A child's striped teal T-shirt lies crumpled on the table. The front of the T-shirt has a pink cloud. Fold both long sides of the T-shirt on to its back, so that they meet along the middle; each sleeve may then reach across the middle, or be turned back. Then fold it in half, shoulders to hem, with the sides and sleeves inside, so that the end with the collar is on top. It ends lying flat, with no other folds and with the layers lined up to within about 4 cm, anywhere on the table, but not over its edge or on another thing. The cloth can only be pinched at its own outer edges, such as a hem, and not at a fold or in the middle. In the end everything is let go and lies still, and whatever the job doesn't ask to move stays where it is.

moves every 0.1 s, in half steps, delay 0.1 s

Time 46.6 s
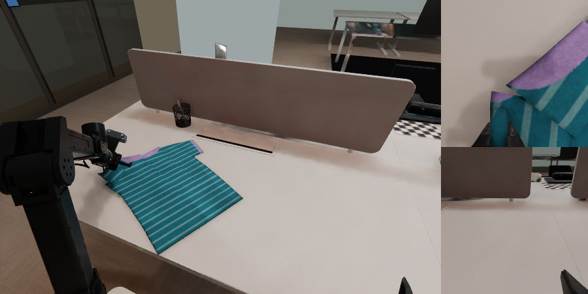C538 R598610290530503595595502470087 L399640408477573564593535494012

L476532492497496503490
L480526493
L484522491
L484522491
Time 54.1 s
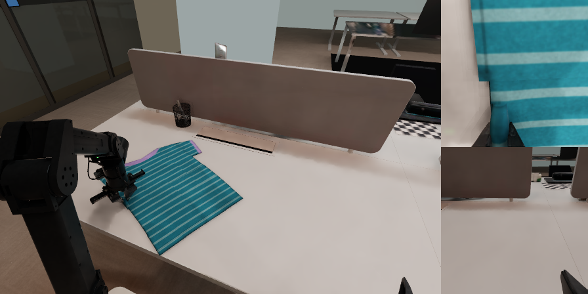C538 R598610290530503595595502470087 L423651369489599510570501572012

hold
hold
hold
L503474501
L504448505
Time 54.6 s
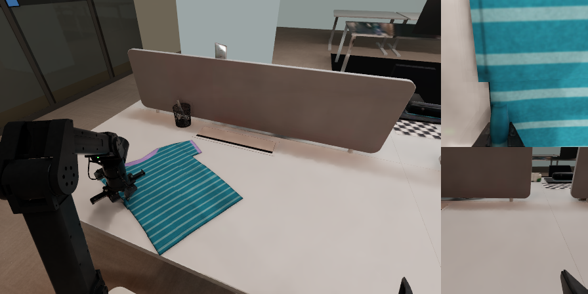C538 R598610290530503595595502470087 L423651369489599509570501571012

L508438510
L511440511
L517450511
L518456512
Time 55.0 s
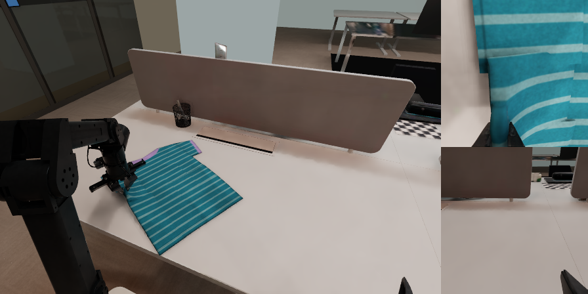C538 R598610290530503595595502470087 L425641372489599509571501571012

L520462518
L521470520
L523476521
L523478521
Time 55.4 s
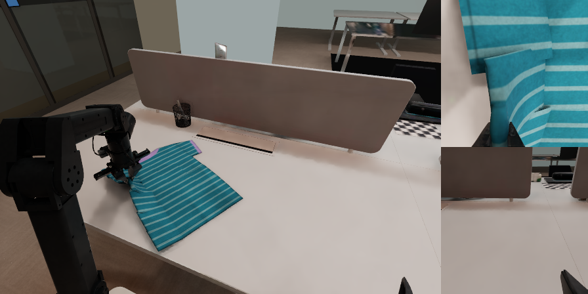C538 R598610290530503595595502470087 L430633377489599509571501571012

L525484525
L527490526
L528496528
L528498528
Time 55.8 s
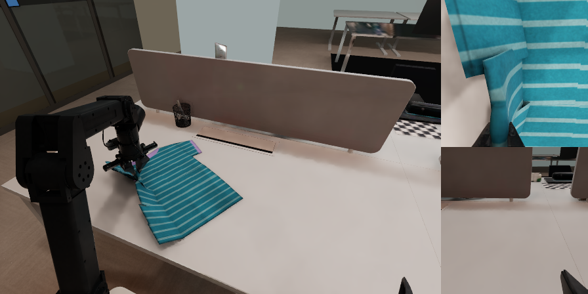C538 R598610290530503595595502470087 L434631382489599509571501571012

L529502532497498503490
L532506533496498506490
L532518533493498509490
L529524530491498510490
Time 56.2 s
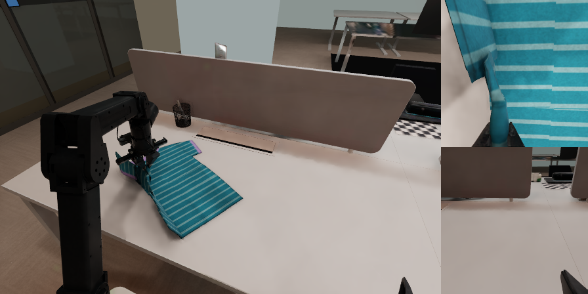C538 R598610290530503595595502470087 L441632389487599507571504570012

L519520521492498507490
L511518513492498507490
L508518510493496509490
L507520508493498509490
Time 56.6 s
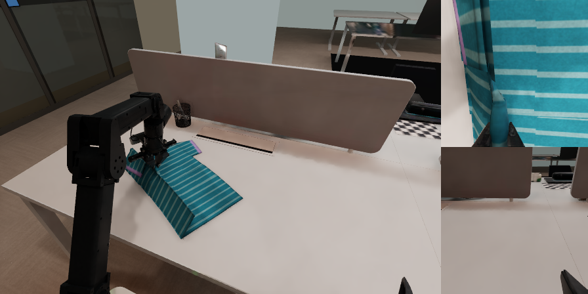C538 R598610290530503595595502470087 L445636393483598503571511570012

L507516506494498507490
L504510505496498506490
L502510506496498506490
L502512506496498506490
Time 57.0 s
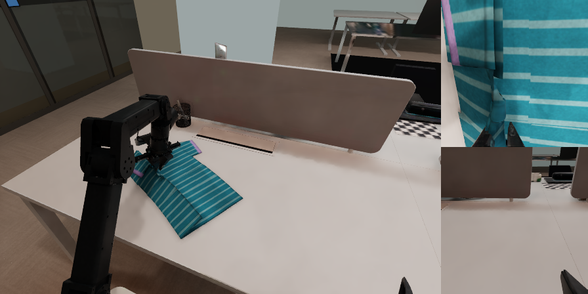C538 R598610290530503595595502470087 L447639395479598499570516570012

L504514505496498506490
L506512504
L505510502498498501518
L504508500499498498518
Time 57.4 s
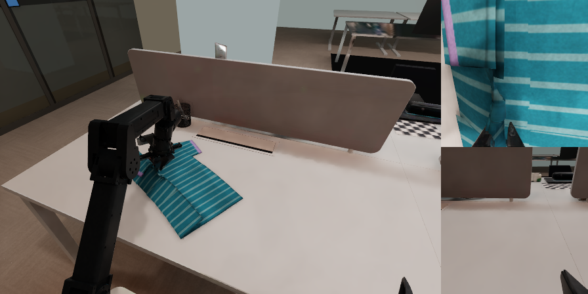C538 R598610290530503595595502470087 L447640396475597497569520569015

L502506499499498498513
hold
hold
hold
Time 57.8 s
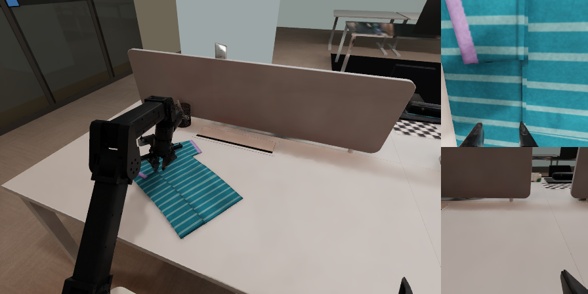C538 R598610290530503595595502470087 L448641396475597497569520570028

hold
hold
hold
hold
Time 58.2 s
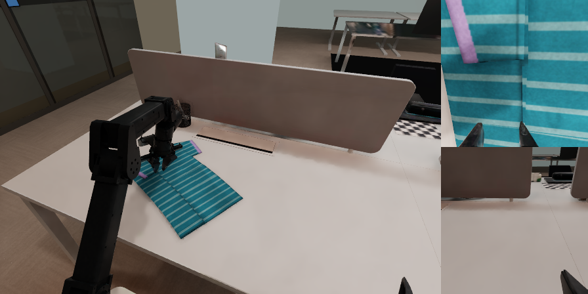C538 R598610290530503595595502470087 L448641395476597497569520570028

hold
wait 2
L509468507504502499500
L517436515510502498500
L526448522523500498500
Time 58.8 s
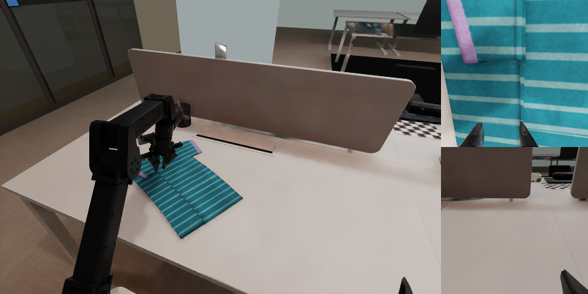C538 R598610290530503595595502470087 L448637397476597499569517570028

L533482524531500497500
L538498537542502497500
L539492551550500496500
L545494562552500495500
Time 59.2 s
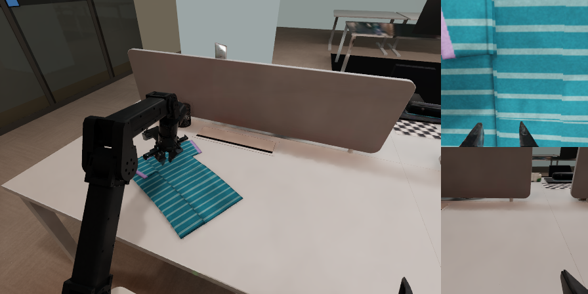C538 R598610290530503595595502470087 L455635400479596517570503571028

L552500568549500494500
L556508566539500496500
L555512564532500498500
L548516557526500501500
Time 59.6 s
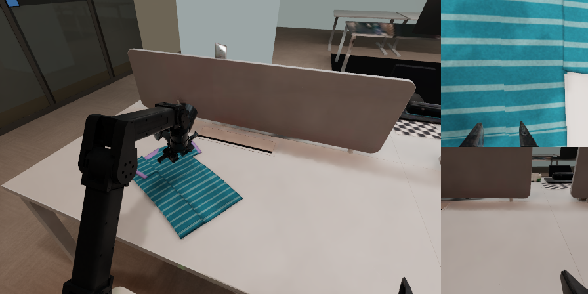C538 R598610290530503595595502470087 L465637411483590541571482569028

L530514538517500500500
L524510534510498503500
L520514531504498505500
L518520525
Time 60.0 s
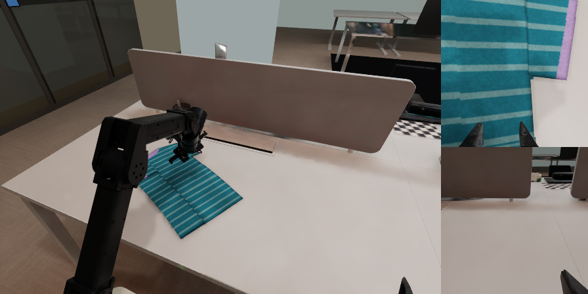C538 R598610290530503595595502470087 L472640418484586548571476566028

L517516517
L511508517
L508504514
L507506512501500504500
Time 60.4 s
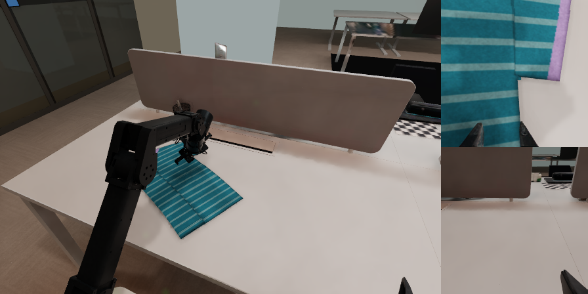C538 R598610290530503595595502470087 L476644421483586548571477566028

L506506510
L506506510
L507506512500500504500
L504502509
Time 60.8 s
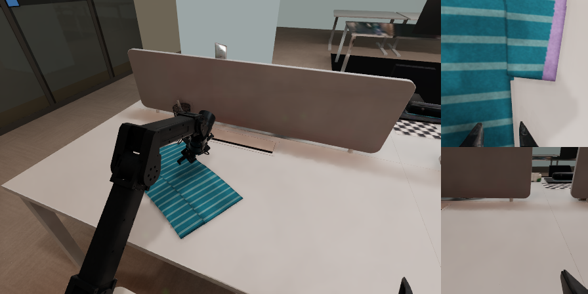C538 R598610290530503595595502470087 L478646422483586548572477566028

hold
L497498503
L498496505
L495498504
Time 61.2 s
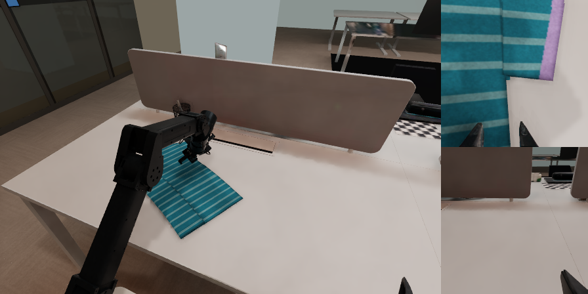C538 R598610290530503595595502470087 L478646423482586547572478566028

hold
hold
hold
hold
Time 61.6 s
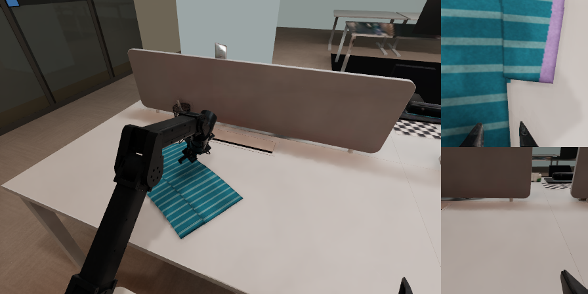C538 R598610290530503595595502470087 L478646423481586548572479566028

L513506495500496500500
L524510491500494500500
L524508491
L510512498
L496514506
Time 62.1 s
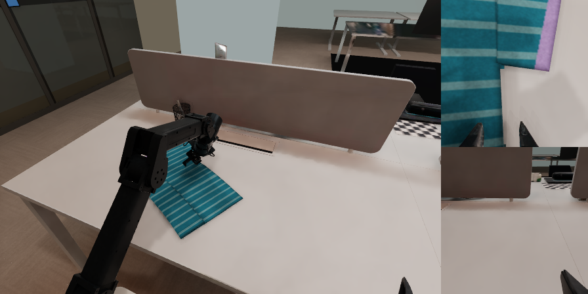C538 R598610290530503595595502470087 L482647422481586547571479567028

L493514509
L495512508
L499510509
L499510509
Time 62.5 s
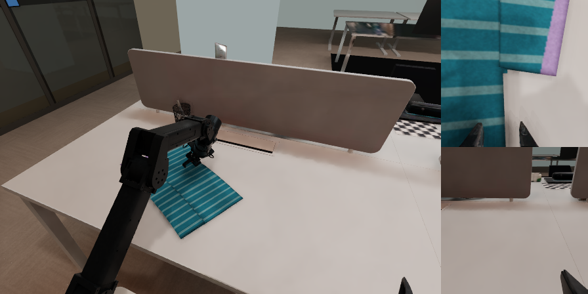C538 R598610290530503595595502470087 L480650423480586547570479568028

L498510507
L497504503
L496506500
L497506497500500500473
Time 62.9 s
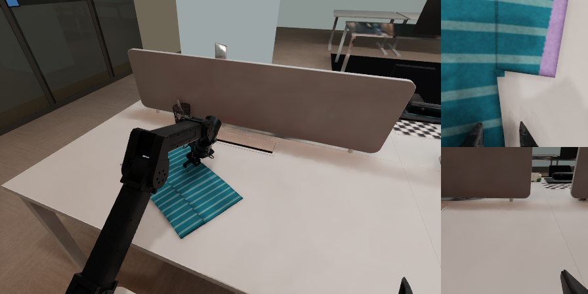C538 R598610290530503595595502470087 L480651424480585548570478568028

L498506494498500501473
L501504497497502499486
L500504496497502499489
L500504496497502499489
